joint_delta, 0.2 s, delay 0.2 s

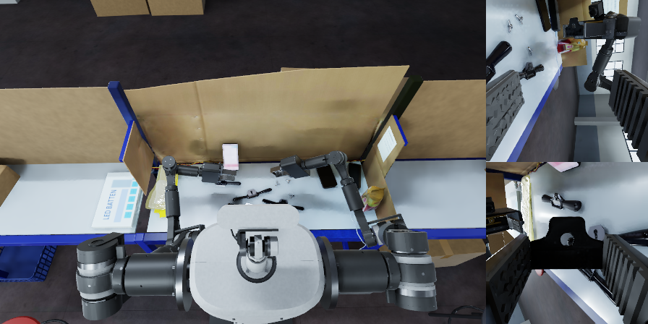R joints -67 72 75 -92 73 82 23, 525 -122 162, 12 81 -57, 3 -58 -82, 44. L joints 49 113 -109 -69 -54 103 -5, 507 78 169, -5 -99 -16, -15 -15 98, 56. Camera -171 21 1281, 56 1 -83, -1 -100 -2

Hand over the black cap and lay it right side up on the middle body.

R361607592588721473284495 L583528595498417312437499
